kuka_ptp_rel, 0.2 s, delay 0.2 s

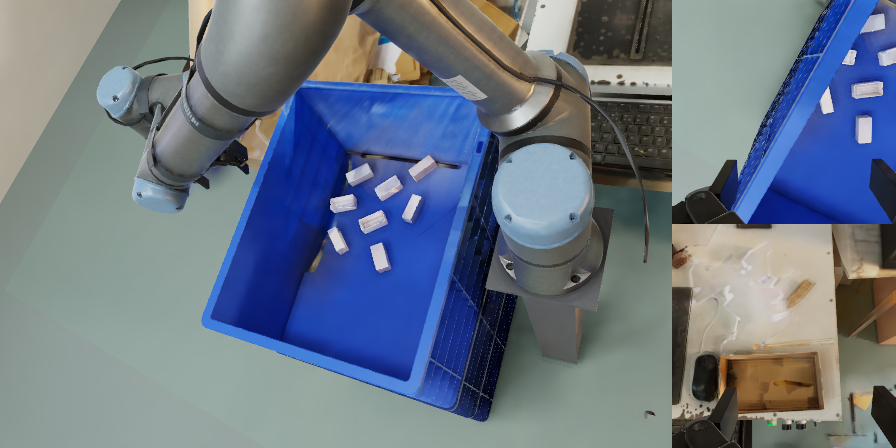R joints -72 -54 -113 -76 82 15, 377 -303 417, 46 1 -89, 2 -100 0, 87. L joints 10 -116 -100 -53 90 71, 20 866 57, -1 0 -100, 48 -88 -1, 87. Camera -282 156 864, 26 46 -85, 30 -87 -38

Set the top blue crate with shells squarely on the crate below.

END
